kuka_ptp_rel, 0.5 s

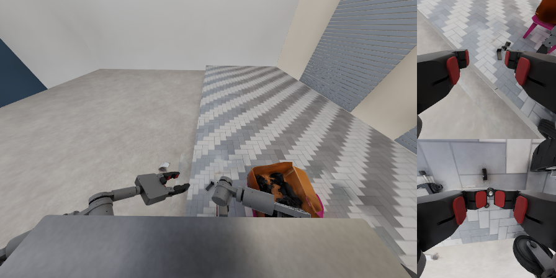R joints 127 -109 14 49 37 -81 -21, 340 -84 55, -11 0 -99, -99 5 11, 3. L joints -73 -53 134 -120 -7 34 -10, 526 184 224, 50 -56 -66, -74 -67 1, 106. Torso joints 85. Base. Camera 135 -3 1022, 72 0 -70, 1 -100 1

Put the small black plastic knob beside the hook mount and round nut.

R: PTP_REL {A1 0.07, A2 -1.78, A3 -6.41, A4 -10.52, A5 4.58, A6 9.73, A7 -2.02}
R: GRIP(1.6)
L: GRIP(105.9)
